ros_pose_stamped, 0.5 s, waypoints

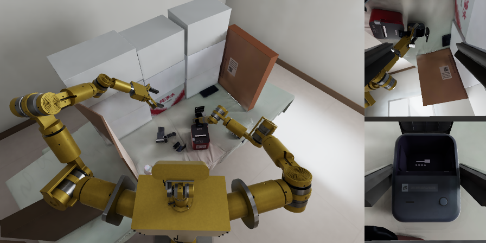R 676 -133 26, 59 11 -80, 22 -97 3, 84. L 562 139 382, 35 -56 -75, 92 35 17, 90. Camera -193 -15 1255, 56 2 -83, 2 -100 -1
right_pose: {position: {x: 0.6756, y: -0.1326, z: 0.0260}, orientation: {x: -0.942, y: -0.110, z: -0.317, w: 0.022}}
right_gripper: {position: 0.0837}
left_pose: {position: {x: 0.5622, y: 0.1390, z: 0.3824}, orientation: {x: 0.554, y: 0.753, z: -0.133, w: 0.329}}
left_gripper: {position: 0.0904}

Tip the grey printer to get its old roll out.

right_gripper: {position: 0.0910}
left_pose: {position: {x: 0.5622, y: 0.1389, z: 0.3823}, orientation: {x: 0.554, y: 0.753, z: -0.133, w: 0.329}}
left_gripper: {position: 0.0910}
